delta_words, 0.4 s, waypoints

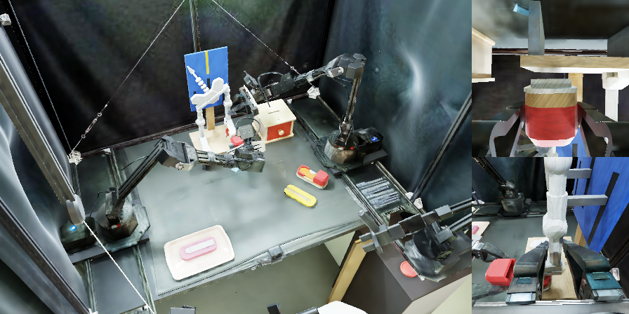R -33 934 1137, -92 20 -34, -35 0 94, 20. L 4 1023 1039, -33 34 88, -93 2 -36, 49. Camera 1153, 0 73 68, 100 0 0

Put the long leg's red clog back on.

R down 1 tipaway 0 close 20 L left 2 down 13 near 1 tipnear 1 tipleft 1 close 19
